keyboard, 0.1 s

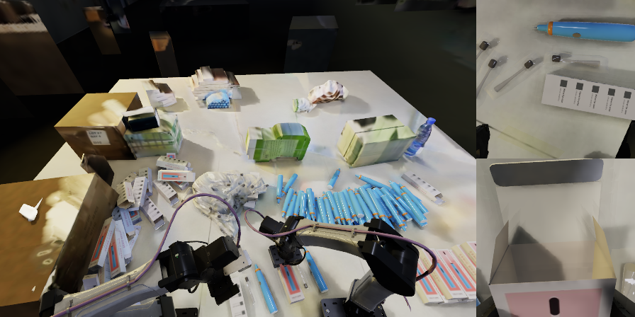R 150 833 262, 0 100 -7, 98 1 21, 49. L -45 686 184, 36 92 18, 41 2 -91, 86. Camera 882, -2 71 70, 100 2 0

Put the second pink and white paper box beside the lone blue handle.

R> f3 x4
